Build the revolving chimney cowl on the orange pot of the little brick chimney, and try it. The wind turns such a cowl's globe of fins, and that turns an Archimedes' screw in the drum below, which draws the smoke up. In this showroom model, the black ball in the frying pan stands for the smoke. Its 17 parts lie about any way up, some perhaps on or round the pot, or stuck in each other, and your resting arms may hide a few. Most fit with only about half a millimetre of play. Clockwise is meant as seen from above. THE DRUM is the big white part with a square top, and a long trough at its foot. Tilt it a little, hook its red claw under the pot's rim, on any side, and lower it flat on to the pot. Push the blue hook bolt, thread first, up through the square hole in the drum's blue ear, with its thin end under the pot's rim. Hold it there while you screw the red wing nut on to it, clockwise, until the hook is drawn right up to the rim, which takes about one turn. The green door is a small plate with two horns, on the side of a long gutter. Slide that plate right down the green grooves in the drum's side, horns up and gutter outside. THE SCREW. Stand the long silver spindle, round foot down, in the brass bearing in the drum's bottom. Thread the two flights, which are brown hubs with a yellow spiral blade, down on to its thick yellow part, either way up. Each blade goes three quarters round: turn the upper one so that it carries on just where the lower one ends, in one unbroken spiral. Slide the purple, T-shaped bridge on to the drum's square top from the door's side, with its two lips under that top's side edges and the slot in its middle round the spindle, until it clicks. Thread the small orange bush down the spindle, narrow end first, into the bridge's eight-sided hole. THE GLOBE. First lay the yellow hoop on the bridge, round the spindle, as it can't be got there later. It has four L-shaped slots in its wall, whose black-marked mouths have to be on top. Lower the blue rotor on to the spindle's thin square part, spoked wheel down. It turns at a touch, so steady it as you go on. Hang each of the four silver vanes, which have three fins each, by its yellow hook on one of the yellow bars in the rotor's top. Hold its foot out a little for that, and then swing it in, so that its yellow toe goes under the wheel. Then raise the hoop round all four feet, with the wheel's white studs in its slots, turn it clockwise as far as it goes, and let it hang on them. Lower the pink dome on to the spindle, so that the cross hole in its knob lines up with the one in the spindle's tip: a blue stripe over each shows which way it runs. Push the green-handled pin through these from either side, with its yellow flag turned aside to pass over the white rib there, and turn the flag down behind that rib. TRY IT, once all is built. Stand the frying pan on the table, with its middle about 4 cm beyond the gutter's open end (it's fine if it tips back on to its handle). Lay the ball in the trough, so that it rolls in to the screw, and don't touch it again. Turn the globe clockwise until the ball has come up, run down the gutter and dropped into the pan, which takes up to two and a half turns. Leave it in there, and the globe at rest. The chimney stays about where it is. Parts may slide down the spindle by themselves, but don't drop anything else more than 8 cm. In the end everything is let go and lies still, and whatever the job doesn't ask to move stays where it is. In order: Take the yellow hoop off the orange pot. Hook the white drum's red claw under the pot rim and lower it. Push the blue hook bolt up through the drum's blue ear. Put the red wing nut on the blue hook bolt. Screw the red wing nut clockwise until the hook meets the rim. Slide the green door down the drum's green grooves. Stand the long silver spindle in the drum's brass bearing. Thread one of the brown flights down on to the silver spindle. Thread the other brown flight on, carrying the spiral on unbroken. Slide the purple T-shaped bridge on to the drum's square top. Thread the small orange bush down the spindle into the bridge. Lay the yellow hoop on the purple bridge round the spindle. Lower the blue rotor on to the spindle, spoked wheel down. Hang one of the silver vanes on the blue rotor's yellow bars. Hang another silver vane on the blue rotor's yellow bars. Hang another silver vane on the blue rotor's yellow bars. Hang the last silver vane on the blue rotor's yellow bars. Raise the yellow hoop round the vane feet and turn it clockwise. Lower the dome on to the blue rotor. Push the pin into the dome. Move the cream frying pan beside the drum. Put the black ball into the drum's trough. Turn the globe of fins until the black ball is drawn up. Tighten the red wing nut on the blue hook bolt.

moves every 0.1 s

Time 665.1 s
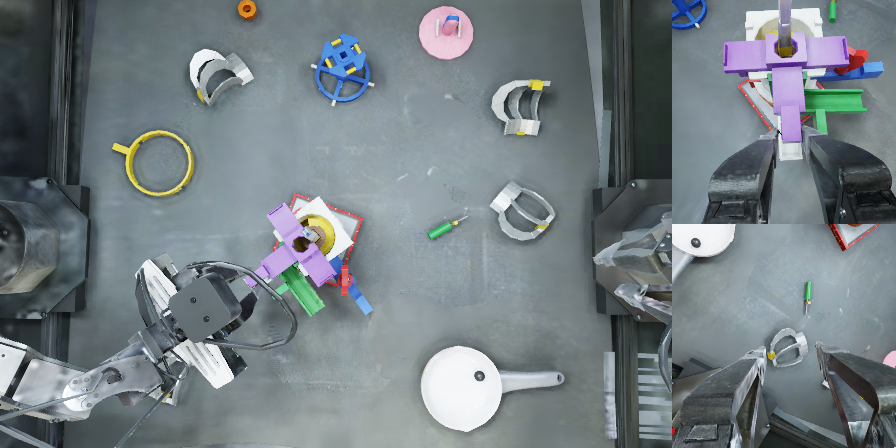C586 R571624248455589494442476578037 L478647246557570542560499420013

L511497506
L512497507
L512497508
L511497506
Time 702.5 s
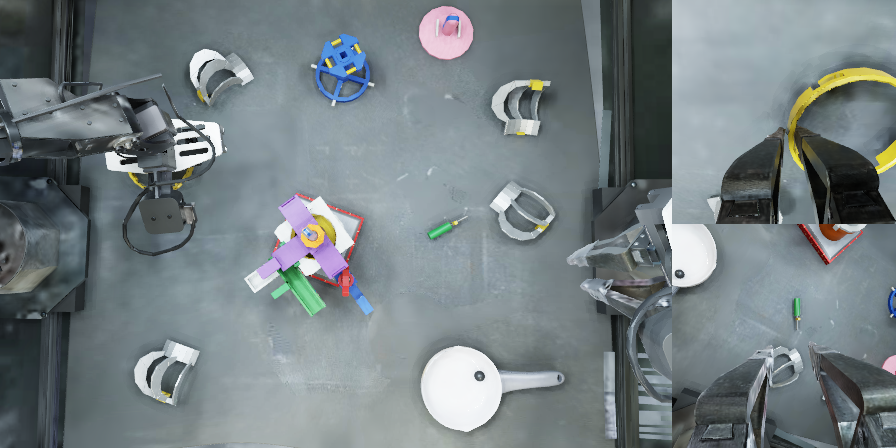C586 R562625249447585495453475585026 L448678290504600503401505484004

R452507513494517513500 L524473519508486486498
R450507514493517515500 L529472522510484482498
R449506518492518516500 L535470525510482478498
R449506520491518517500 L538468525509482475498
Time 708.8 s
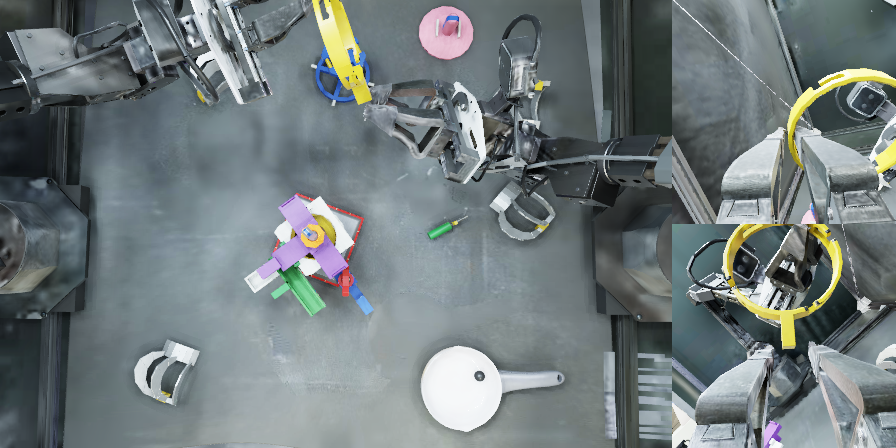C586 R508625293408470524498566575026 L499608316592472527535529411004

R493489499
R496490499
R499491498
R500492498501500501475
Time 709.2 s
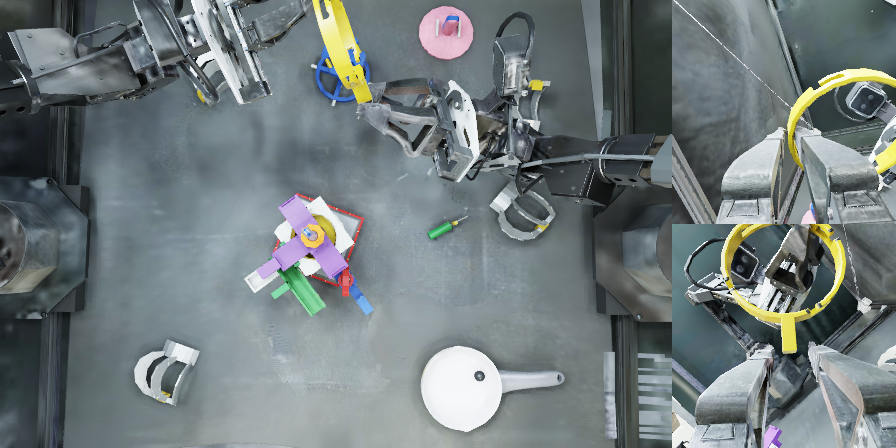C586 R507625294407471524498566575019 L499608316592472527535529411004

R501491498501500502475
R501491498501500502488
R501491498502500502492
R501490498502500502492
R501490498502500502492
R501490498
R501491497
R501490498
R501490499
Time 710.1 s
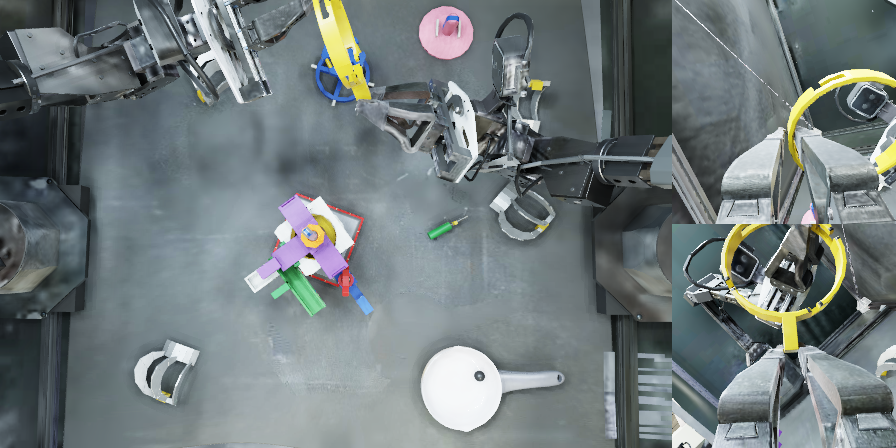C586 R506625293408471524499567575009 L499608316592472527535528411004

R501490498
R501491498
R501491498
R502491499
R501490498
R501490498
R501491498
R501491498
R501491498
R501491498
R501491498
R501491498
R501491498
R501491498
R501491498
R501491498
R501491498
R501492498
R501492499
R501492499
R501492499
R501492498501499502514
R501491498501499502514
R501492499501500502511
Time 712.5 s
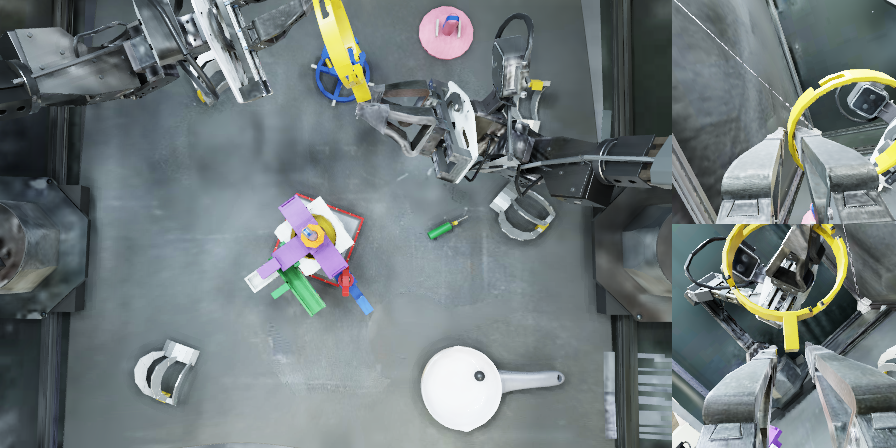C586 R506625293408470524498566575020 L499608316592472527535528411004

R502492499
R501492499
R501492498
R501492499
R502490500
R501487502
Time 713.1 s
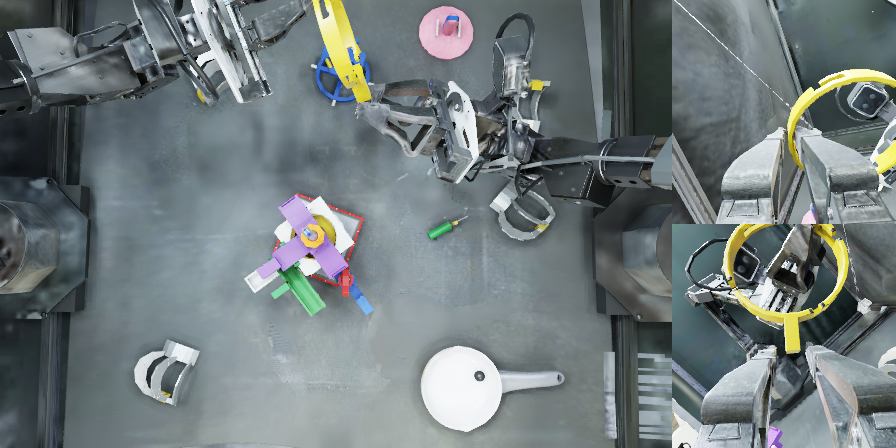C586 R506624293408470524498566575021 L499608316592472527535528411004

R502487504
R501487505
R501486507502500503500
R502489506
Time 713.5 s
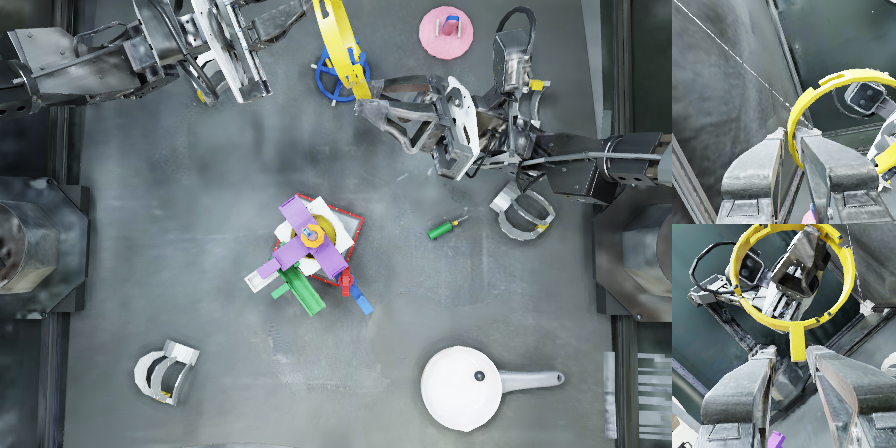C586 R506623294408470523498565576021 L499608316592472527535528411003

R502490504
R502492502501500501479
R502491503501501502479
R502491502501500502491
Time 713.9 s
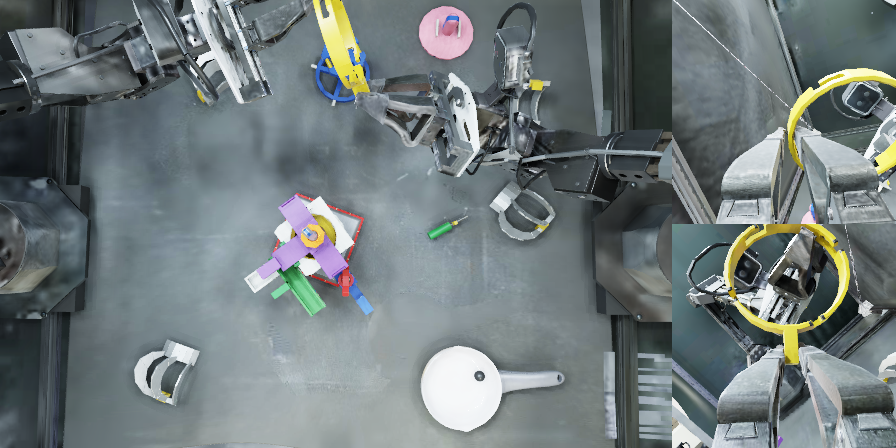C586 R506623295407470523498565576010 L499608316592472527535528411004

R501492501501500502492
R502491501501500502492
R502490501
R502492501
R502491501
R502491501
R502491501
R502491500
R502490500
R502491501
R502491500
R501491500
R502491501
R502491500
R502491500
R502491500
R501492500
R502492500
R502492501
R502492500
R501492500
R502491500
R502491500
R502491500
R502492500
R502492500
R502491500
R501492500
R502492501
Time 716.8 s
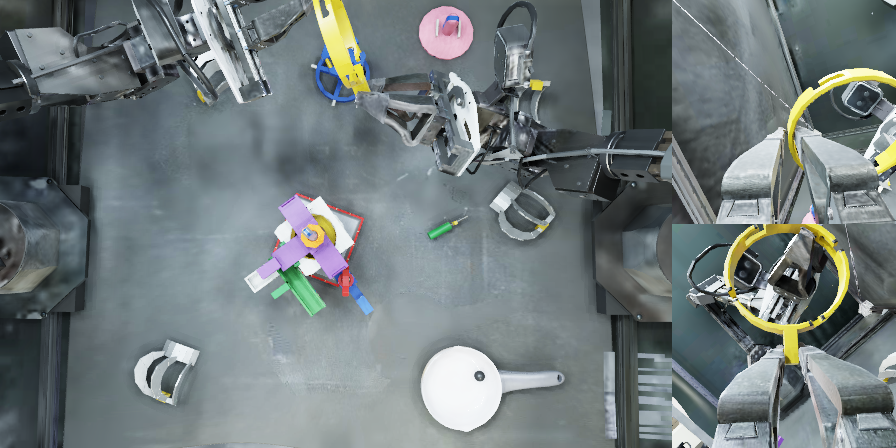C586 R506622295407470523498565576010 L499607316592471527535528411003

R502493500
R501493501 L499500501500500500514
R501493501 L500501501500500501513
R501494501 L500501500500500500509
hold
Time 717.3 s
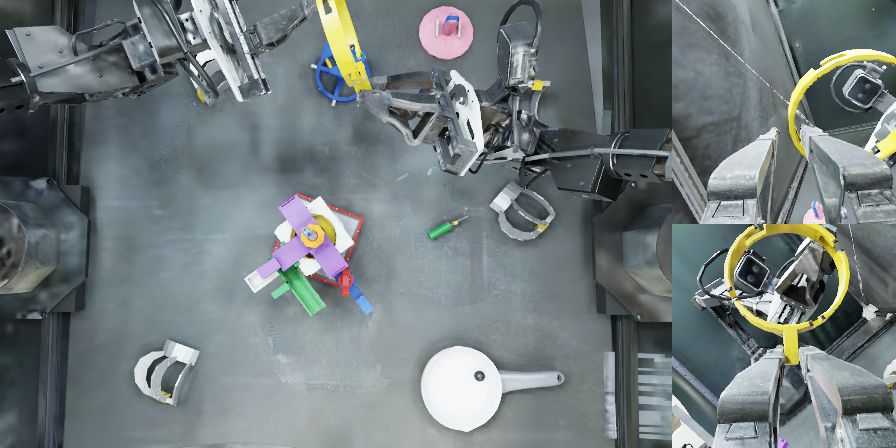C586 R506620294408468523496565576009 L499608317592472527535529411014

L501498498
L501499498
L491503495
L480506492499500500500
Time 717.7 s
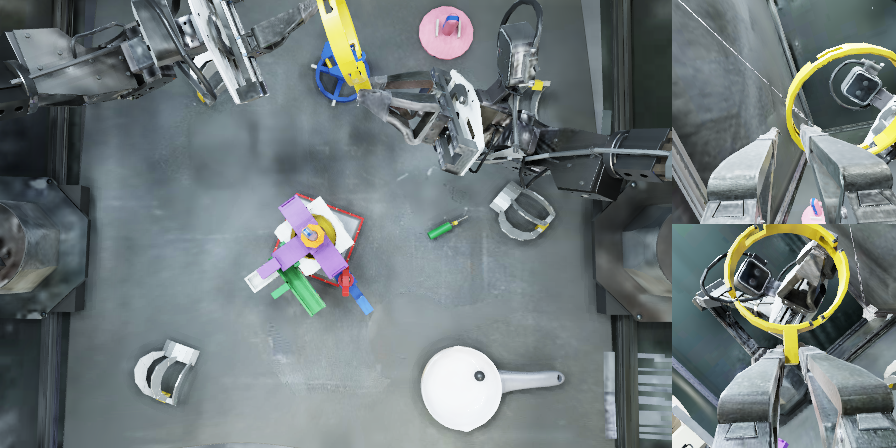C586 R506620295408468523496565576009 L497610316592473528535529411014

L474506492499499501500
L474504492499499502500
L478504495498497506500
L482503497497495509500
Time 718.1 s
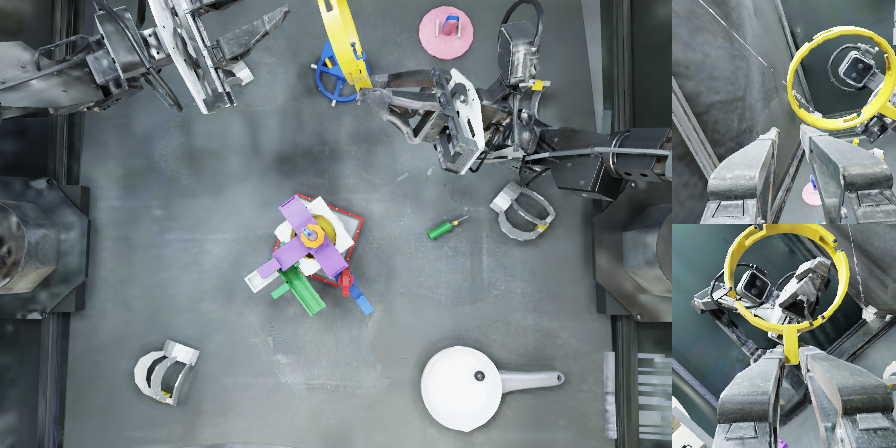C586 R507620295408468523497565576009 L488613315593480531536529412014

L486504500495493513500
L490505501493492515500
L489505500490491517500
L488503497489491518500
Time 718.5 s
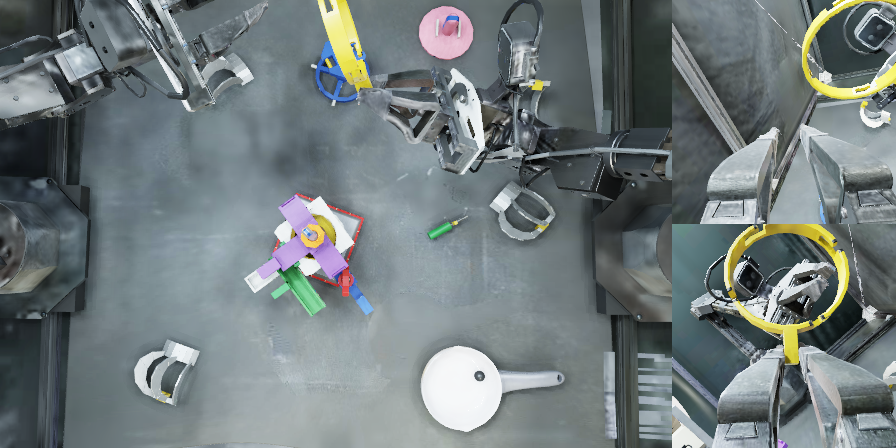C586 R507620295408468523497564576009 L483615318591498542541530414014

R491497498502501495492 L484505493487491519500
R482492496504501491492 L481503490486491518500
R476486493506501487492 L476502484484492517500
R472483489507500485492 L473502479483493517500
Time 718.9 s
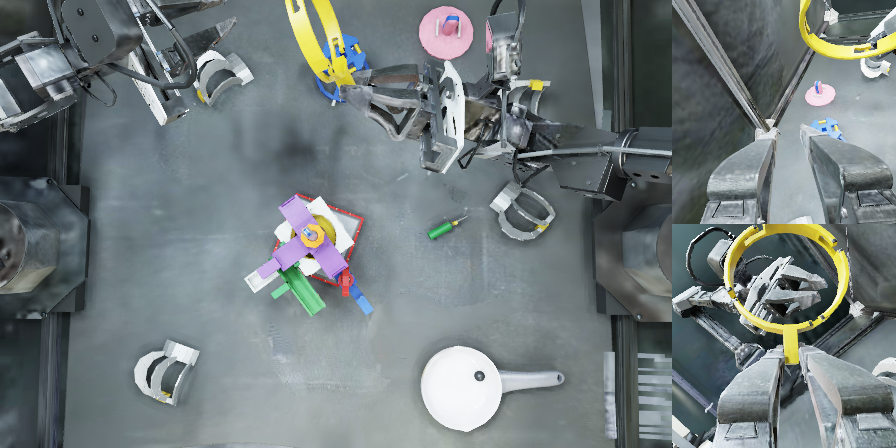C586 R501619295405479523506560580009 L473620314580532551545524414014

R472483486508501482492 L468503473483494517500
R473483485509501479492 L466504467483496517500
R477484480509499477492 L462503461482498517500
R480484477509498476492 L460503457482499517500
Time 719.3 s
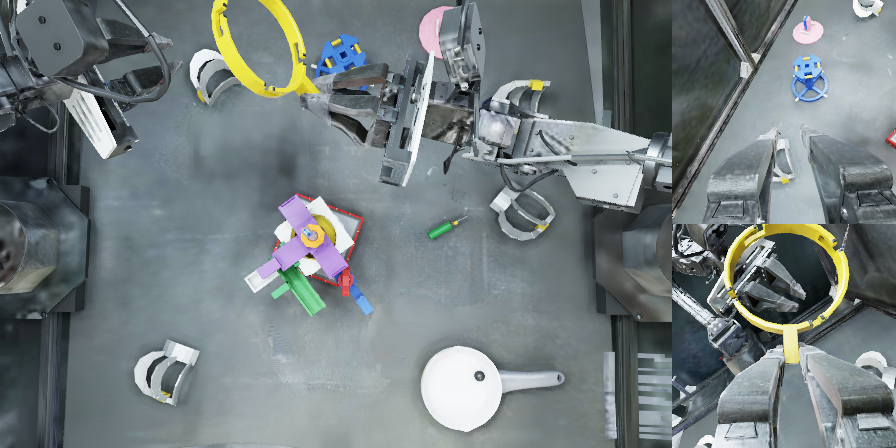C586 R492615291403502524522545586009 L458623303566560546546516413014

R487485472510496476492 L459503456482501517500
R492483467509494476492 L460502455483502516500
R500481463509492476492 L462501457485503514500
R506480461509490475492 L464500459487503513500
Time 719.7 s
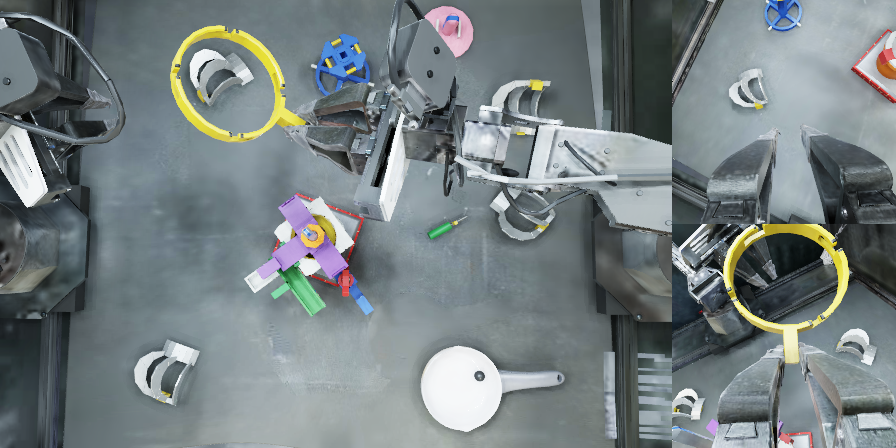C586 R490612282407531520528525593009 L441625288552579531544507410014

R516481457509487475492 L470499466489503511500
R523481454507486476492 L474498470491503509500
R531488454506485478492 L479498475492503507500
R534493456506484479492 L483496479493503506500
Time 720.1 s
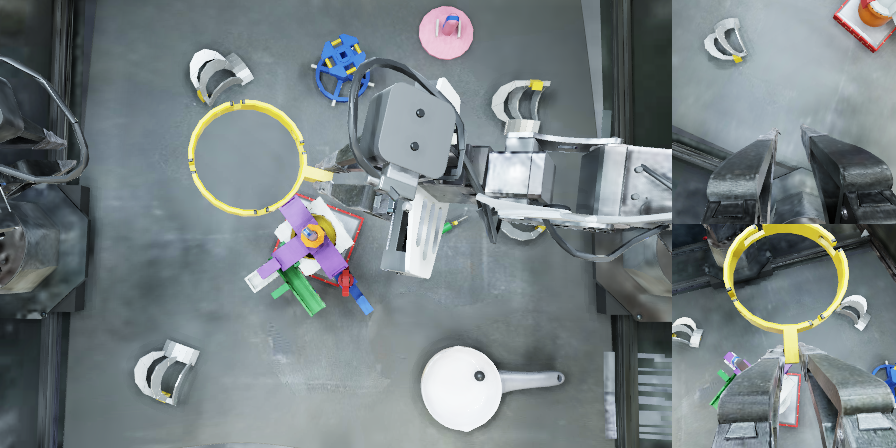C586 R497608270416554511519509598009 L431626279544587522541502409014

R533507462505486482492 L492497488496502504500
R531518467504488485492 L500497494498502502500
R522530477502491490492 L504497497
R516541482501493492492 L505496499
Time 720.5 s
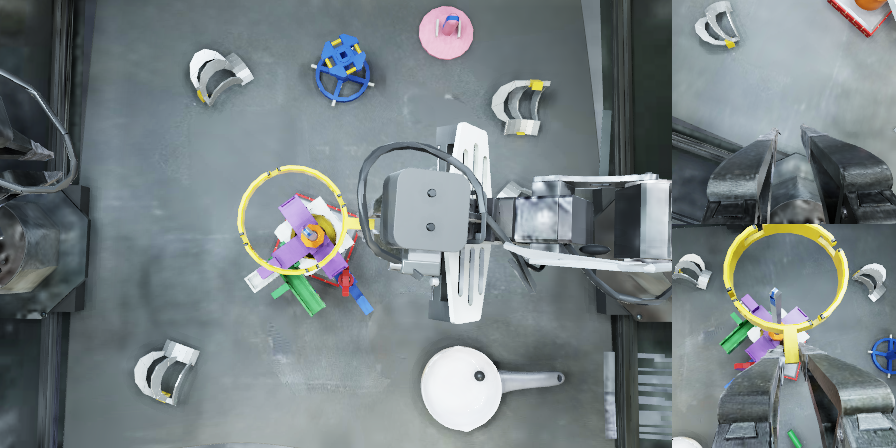C586 R507613260427568503504500600009 L428626276541589518540500408014

R509548490500496495492 L506496499
R505548491499498497492 L506496500
R502545493 L506496500
R502542494 L506496500
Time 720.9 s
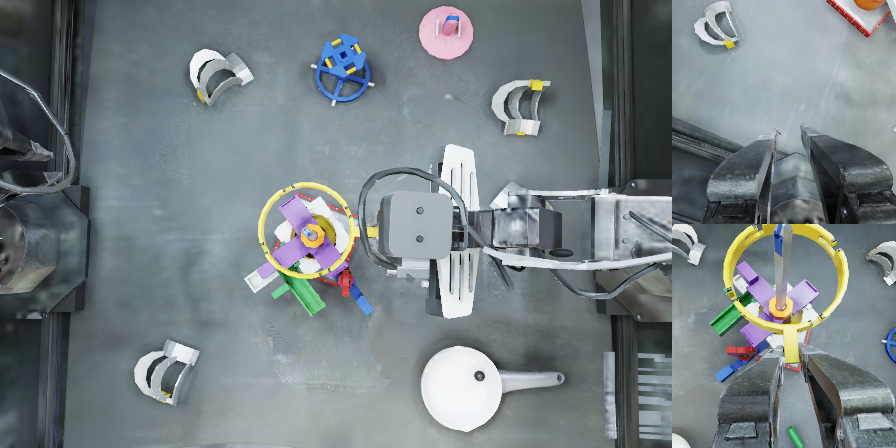C586 R509629258429570502502499600009 L428626276541589518540500408014

R502537494 L506496500
R502533494 L506496500
R502523493 L506496500
R502513494 L506497500
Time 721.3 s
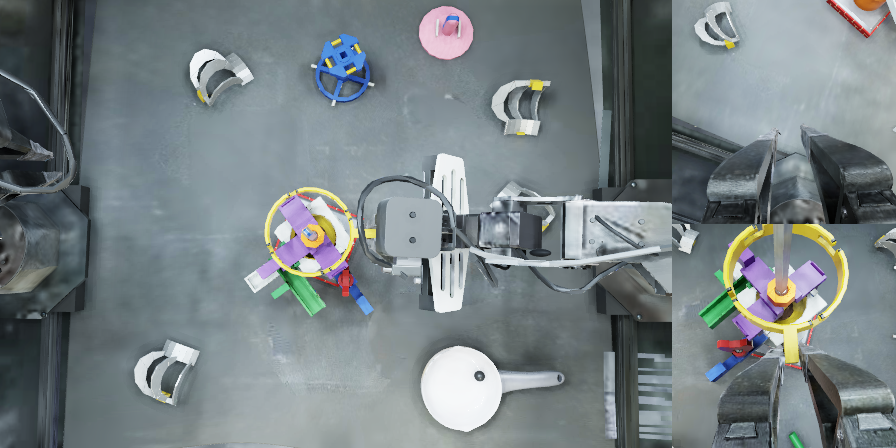C586 R510637258429570502502499600010 L428626276541589518540500408014

R502509494 L506496500
R502507495 L506497500
R502507495 L506497500
R502506495 L506496500
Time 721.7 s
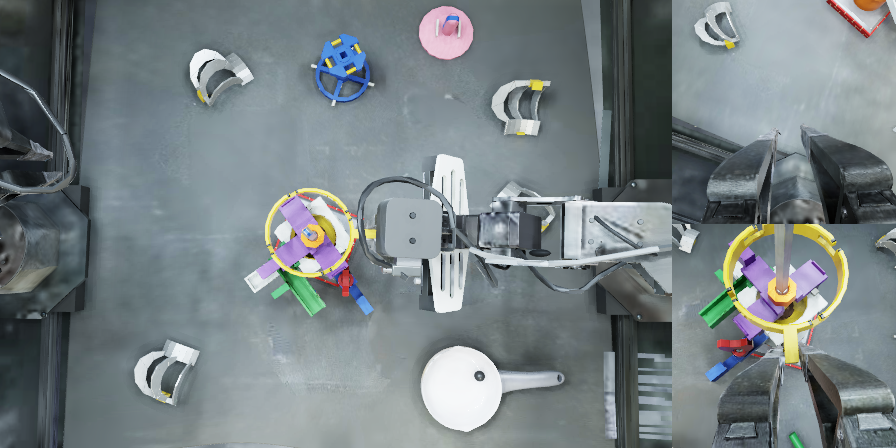C586 R510637258429570502501499600010 L428625276541589518540500408014

R501506494 L505497500
R502506494 L506497500
R501506495 L506497500
R502507495 L505497500
R502506495 L506497500
R501506495 L506497501
R502507495 L505497500
R501506495 L506497500
R501506495 L506497500
R501505494 L506497500
R502506494 L506497500
R502507495 L505497500
R502507494 L506497500
R501506495 L506497500
R502506495 L506497500
R502506495 L506497500
R502507495 L506496501
R502506494 L506497501
R502506495 L506497501
R502509494 L506497500
R503514493499500497492 L506497500
R502515493499500497492 L504498500
R502516493499500497492 L504499500
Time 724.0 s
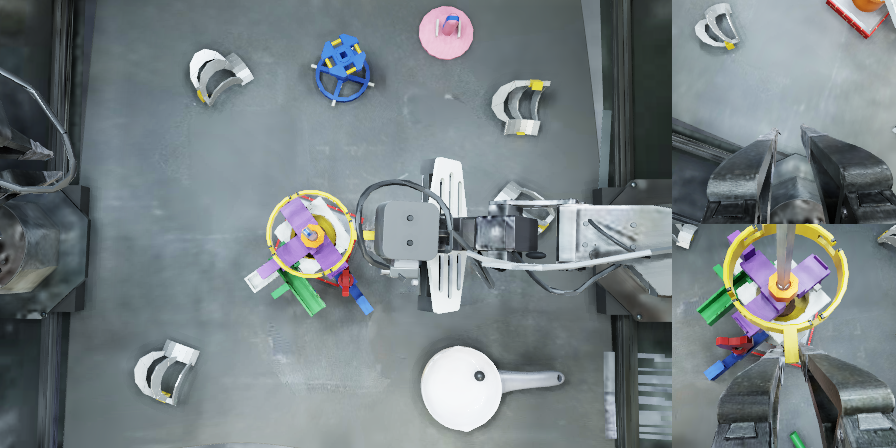C586 R510639258429571502502499600010 L428625276541589518540500408014

R503516492498500497492 L504499500
R503515493498500498492 L504499500
R503513493 L504499500
R502512494 L504498500
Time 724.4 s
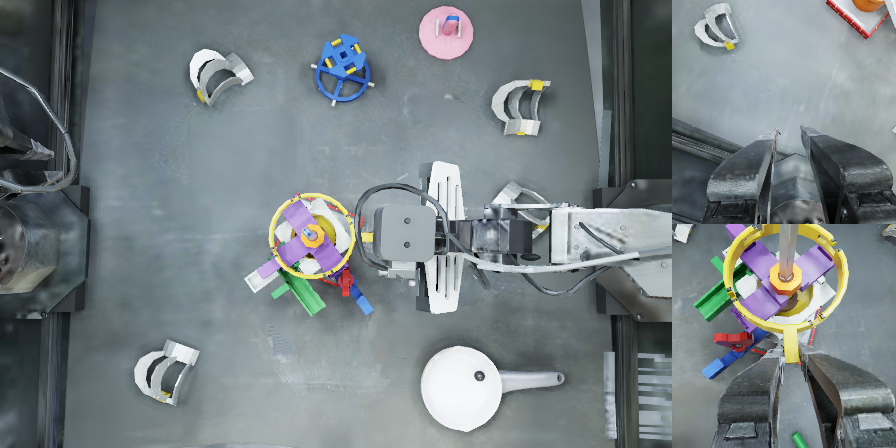C586 R510642257430571502502499600010 L429625276541589518540500408014

R502512494 L504498500
R502514494 L503499499
R502513494
R502512494
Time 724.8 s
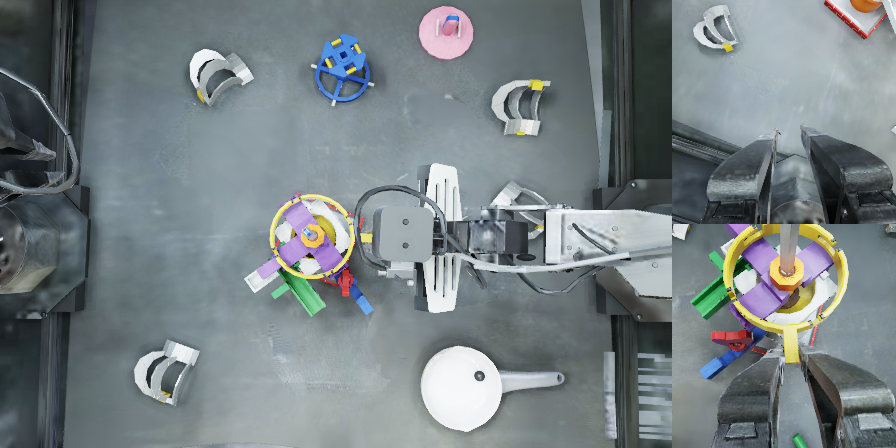C586 R510644257430571502502499600010 L429625276541589518539500408014

R503508494
R503507495
R503507495
R502506494
R502506494
R502506495
R502506494
R502506494
R502506495
R502506495
R502506494
R502506495
R502506495
R503506494
R502506495
R502506495
R502506495
R502506494
R502506495
R502506495
R502505495
R502506495
R502506495
R502506494
R502506495499500498514
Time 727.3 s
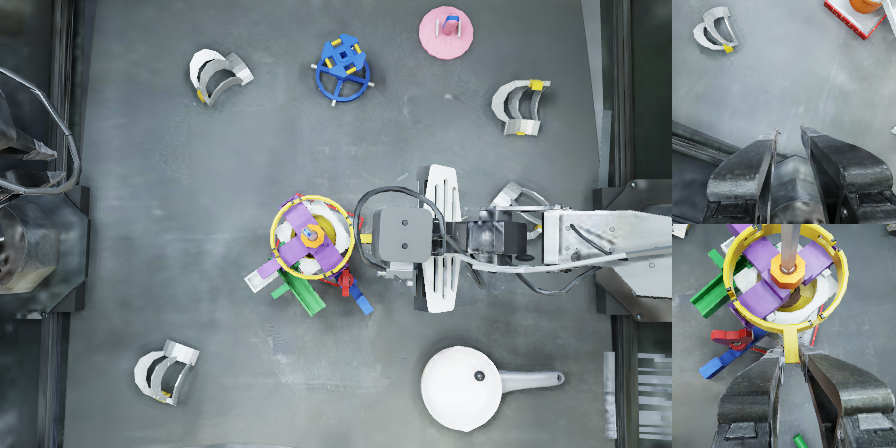C586 R510645257430572502502499600010 L429625276542589518539500408014

R502506495499500498513
R502505496499500498511
R502504496
R502504497
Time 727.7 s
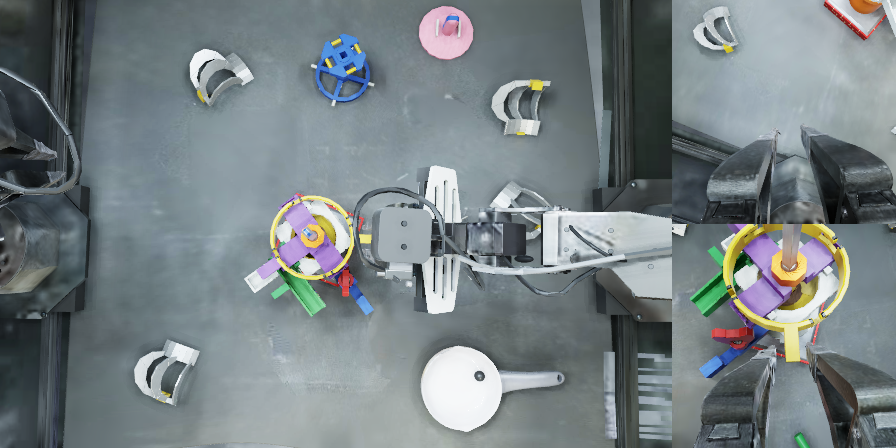C586 R510645257431572502502499600022 L429625276542589518539500408014

R502504497
R502504496
R508495497 L512504509501499498523
R514487496 L525508517503498496523
R522479496500499499500 L536511524504497494514
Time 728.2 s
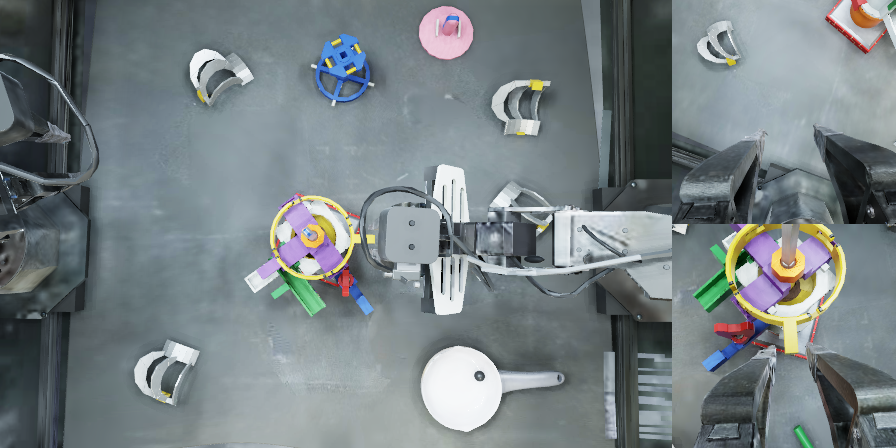C586 R513643257431573502502499600022 L435625279545587520539501408036

R527476496500499498500 L541514527504497493500
R536476497500499495500 L545518531505497492500
R543477497500499493500 L548522534505496491500
R554480496500499491500 L549525536506496490500
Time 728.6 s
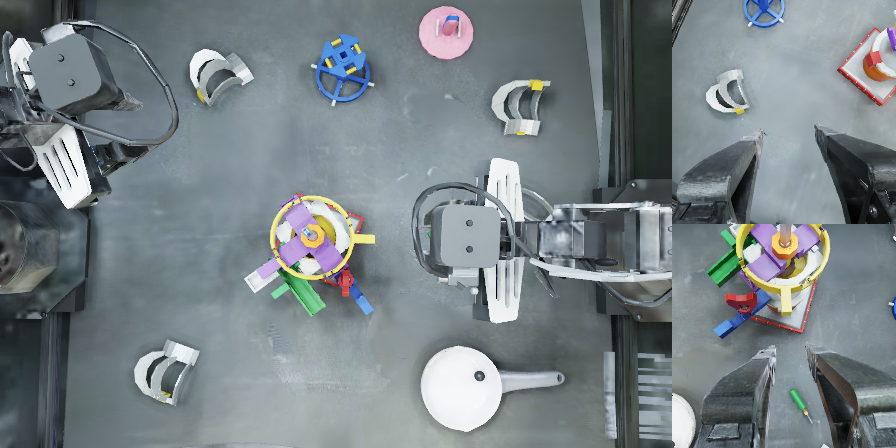C586 R525633257435576502501499600022 L453631289553581526542502409037

R561483497500499489500 L549527536506497490500
R565488497500499488500 L547530536506497489500
R566492497500499487500 L545533535506497489500
R563496498500499488500 L542536533506498488500
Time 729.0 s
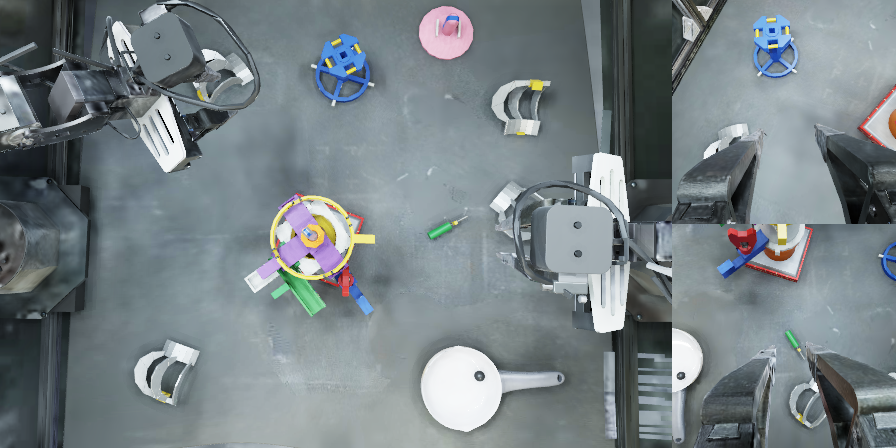C586 R547626256444583502500498600022 L472642302562571533545502411037

R559499498500499488500 L539537531507498487500
R551502498500500489500 L534537529507499487500
R545504498500500490500 L530537525506499487500
R537505499500500491500 L525534521505499487500
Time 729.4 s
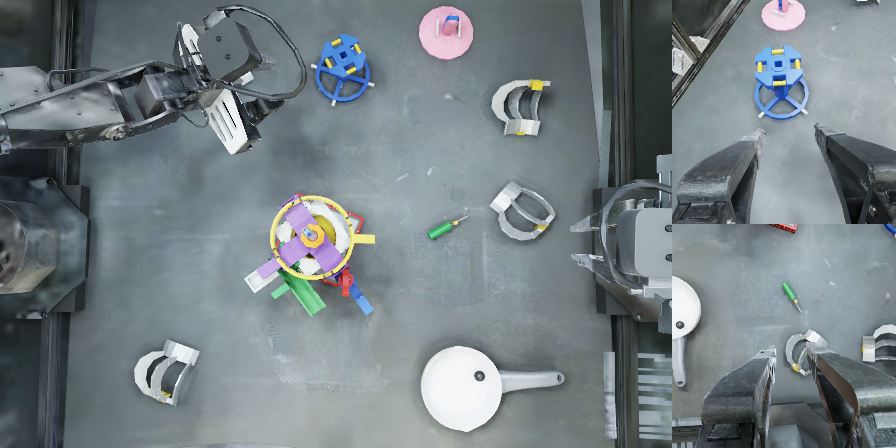C586 R563625256451587502500497600022 L484654310570560538546502411037

R532505499500500492500 L521532519504499488500
R519505499500500494500 L518524516504499490500
R509506499500500496500 L516517515503499492500
R503506498500500497500 L515508514503499494500
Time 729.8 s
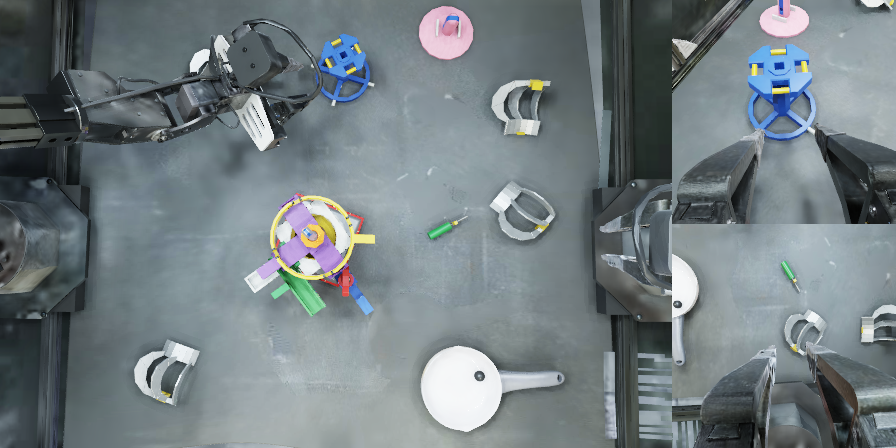C586 R571624256455589502500497600022 L492667315576552539546500411037

R501506498 L513505514502499496500
R501505498 L507499510502499497500
R501505498 L501494508
R501505499 L498492506
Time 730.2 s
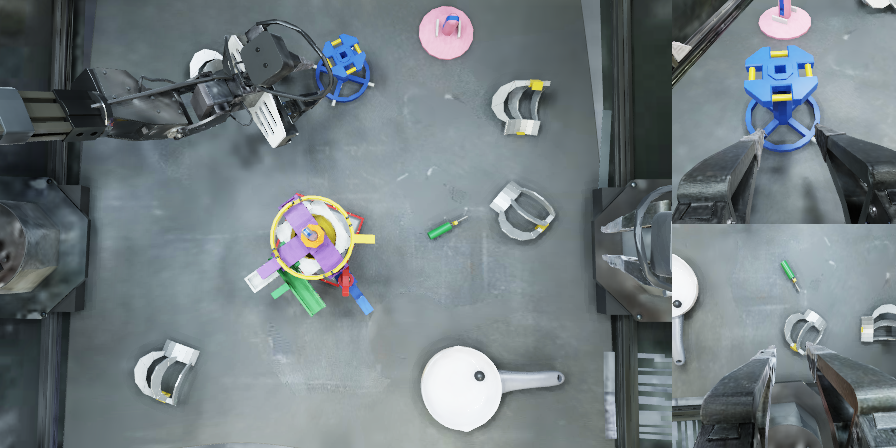C586 R571624256455589503500497600022 L496670317577550540546500411037

R501505499 L498491506
R500505499 L498491505
R500505499 L498490505
R500505499 L498491504
R500505499 L497491505
R500505499 L498489505
R500505499 L498491504
R500505499 L498491504
R500505499 L497491505
R500505499 L498491504
R500505499 L498490504
R500506499 L497491505
R500505499 L498491504
R500505499 L497491505
R500505499 L498490505
R500505499 L498491504
R501506499499500497500 L498491504
R500505499 L497491505
R501506499 L498491504
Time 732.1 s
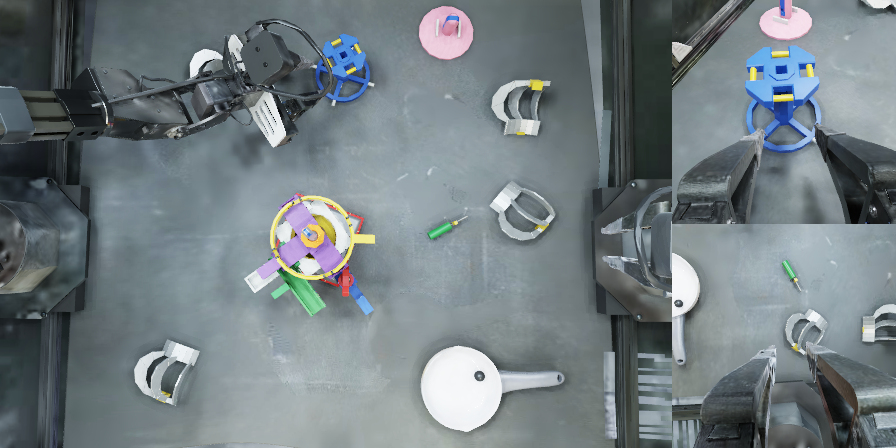C586 R571624255455589502500497600022 L496670317577549540546500411037

R500505500 L498491504
R500505500 L498491504
R500505500 L499490504
R500505500 L503495507
R500505500 L508497510501499499500
R500505500 L511501513
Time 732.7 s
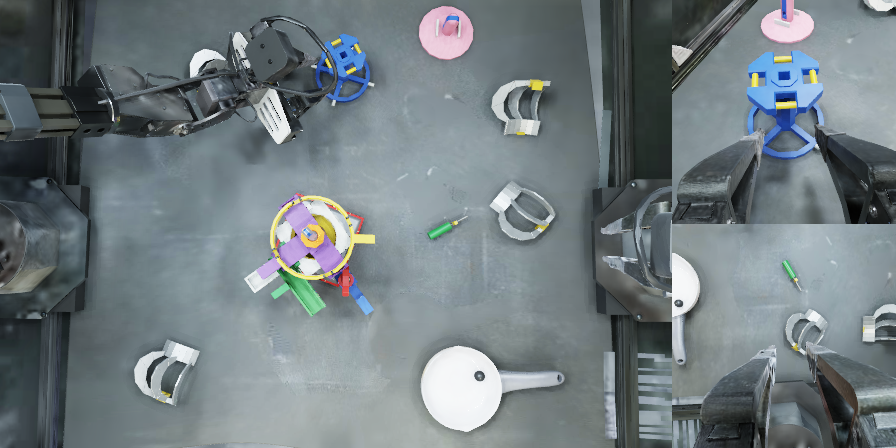C586 R571624255455589502500497600022 L498671319577549540546500411037

R500504500 L511503513
R500505500 L511503512
R500505500 L510502510
R500505500 L509499508
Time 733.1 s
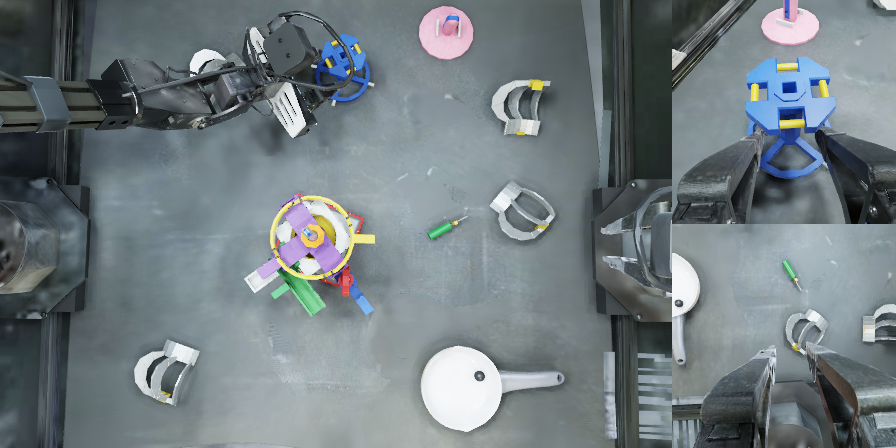C586 R571624255455589502500497600022 L502674321577549540546500411037

R500505500 L506497505
R500505500 L505497504
R500505500 L506496504
R500505500 L507497504
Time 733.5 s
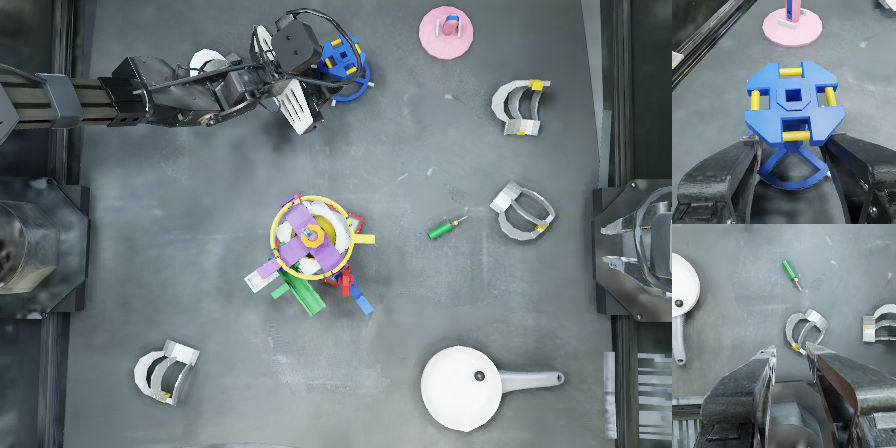C586 R571624255455589502500497600022 L504675323577550541547500412037

R500505500 L507497503
R500505500 L506497504
R500505500 L504495502
R500505500 L502494501
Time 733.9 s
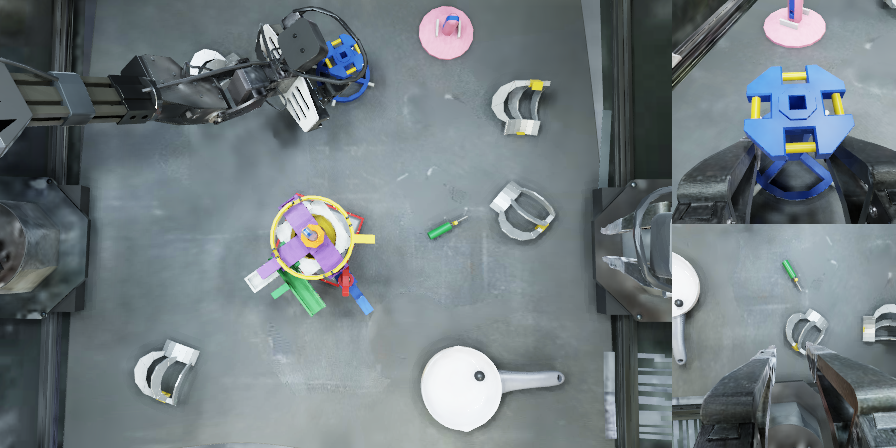C586 R571624255455589502500497600022 L505677324577550541547499412037

R500505500 L501492501501501499463
R500505500 L501492500501501499463
R499504500 L501492501501500499476
R500505500 L501492500501500499482
